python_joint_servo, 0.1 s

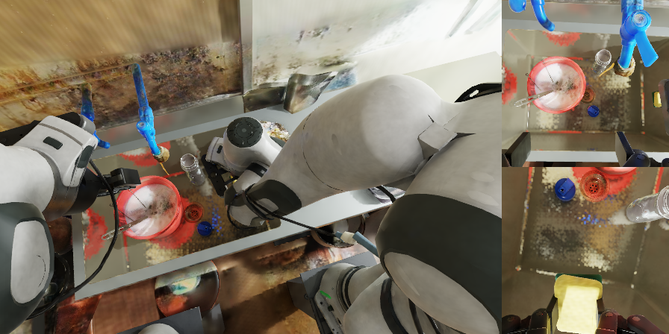R joints 18 7 7 -153 -8 166 -68, 394 -74 340, 10 3 -99, 98 18 10, 39. L joints -5 -55 -8 -157 -6 119 -10, 336 192 641, 28 -4 -96, 2 -100 4, 85. Camera 114 -23 1135, 36 -11 -93, -29 -96 0
right.servo_j([0.318, 0.130, 0.126, -2.679, -0.146, 2.906, -1.183])
right.gripper.move(0.039)
left.servo_j([-0.083, -0.955, -0.138, -2.746, -0.112, 2.072, -0.172])
left.gripper.move(0.085)

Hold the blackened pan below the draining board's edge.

right.servo_j([0.528, 0.274, 0.011, -2.635, -0.366, 3.036, -0.891])
right.gripper.move(0.001)
left.servo_j([-0.018, -0.937, -0.021, -2.660, -0.022, 1.974, -0.048])
left.gripper.move(0.087)
